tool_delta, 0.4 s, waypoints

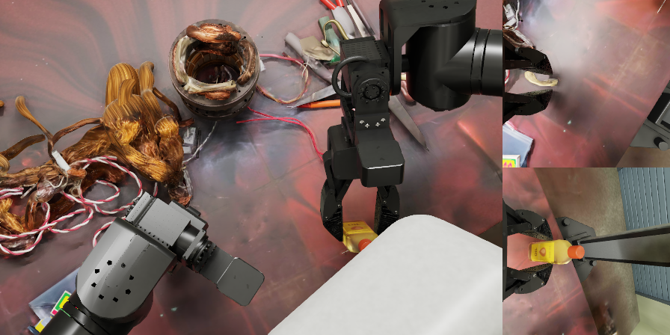R 145 1044 120, 5 74 -67, -100 -1 -9, 43. L -101 1140 109, 0 100 0, -56 0 -83, 26. Camera 1154, 0 98 20, 100 0 0

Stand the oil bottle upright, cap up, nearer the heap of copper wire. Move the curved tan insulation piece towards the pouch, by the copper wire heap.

R518571535477534520482 L500500458500500500501
